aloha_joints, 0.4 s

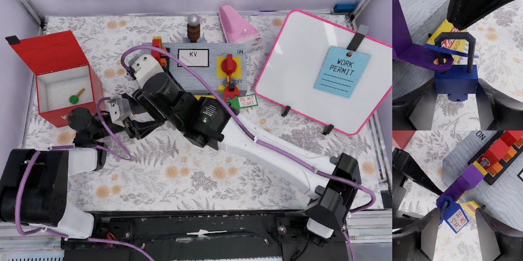R joints 56 110 102 -29 17 2, 330 109 231, 66 47 -58, 66 -74 15, 46. L joints -4 99 26 74 68 -2, 317 125 140, 30 -95 1, -95 -30 1, 42. Camera 22 27 893, 31 -1 -95, -3 -100 0
[-0.077, 1.736, 0.459, 1.297, 1.189, -0.028, 0.47, 0.984, 1.917, 1.775, -0.515, 0.292, 0.041, 0.52]

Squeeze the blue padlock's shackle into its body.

[-0.077, 1.735, 0.459, 1.297, 1.189, -0.028, 0.34, 1.059, 1.905, 1.666, -0.321, 0.553, 0.212, 0.50]
